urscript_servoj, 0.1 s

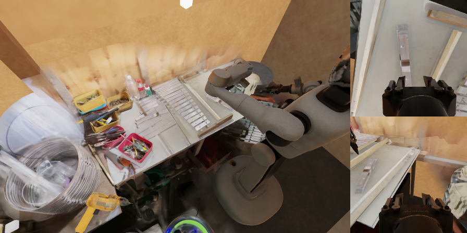R joints -59 -12 -31 127 73 15 15, 385 -319 150, 77 28 -57, 34 -94 1, 45. L joints -24 -74 79 -89 12 7 74, 515 2 136, 26 8 -96, -31 95 -1, 45. Camera -75 755 1079, 51 -28 -81, -49 -87 -1
servoj([-1.0341, -0.2138, -0.5414, 2.2194, 1.2779, 0.2550, 0.2556]) # right
rq_move(142) # right
servoj([-0.4246, -1.2832, 1.3813, -1.5471, 0.2157, 0.1194, 1.2855]) # left
rq_move(142) # left

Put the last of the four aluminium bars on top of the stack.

halt
